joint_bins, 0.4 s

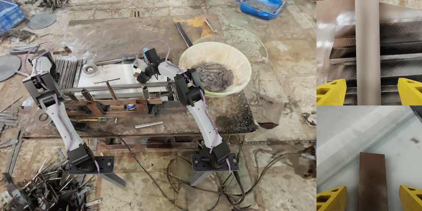R joints 29 149 124 -25 -21 -31, 529 70 33, 34 60 -73, 91 -42 8, 57. L joints 27 143 127 -62 -23 -63, 438 588 53, -3 43 -90, 100 5 -1, 57. Camera -187 -44 849, 52 1 -85, -2 -100 -3

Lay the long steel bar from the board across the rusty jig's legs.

125 121 153 83 123 115 157 128 128 124 133 128 128 156
